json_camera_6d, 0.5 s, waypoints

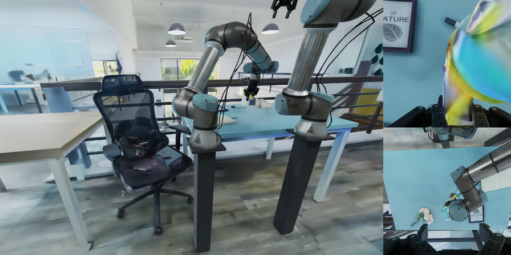R 558 -689 961, -3 80 60, -98 9 -16, 87. L 499 -245 1309, -2 85 53, 95 -16 28, 40. Camera 350, 0 -94 -34
{"right": {"position": [0.558, -0.689, 0.961], "rotation": [0.178, 0.593, -0.785, -0.984, 0.087, -0.158], "gripper": 0.087}, "left": {"position": [0.499, -0.245, 1.309], "rotation": [-0.321, -0.504, 0.802, 0.947, -0.156, 0.281], "gripper": 0.040}}

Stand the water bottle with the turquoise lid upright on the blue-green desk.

{"right": {"position": [0.558, -0.689, 0.961], "rotation": [0.179, 0.593, -0.785, -0.984, 0.087, -0.158], "gripper": 0.088}, "left": {"position": [0.608, -0.215, 1.303], "rotation": [-0.124, -0.544, 0.830, 0.992, -0.085, 0.093], "gripper": 0.000}}
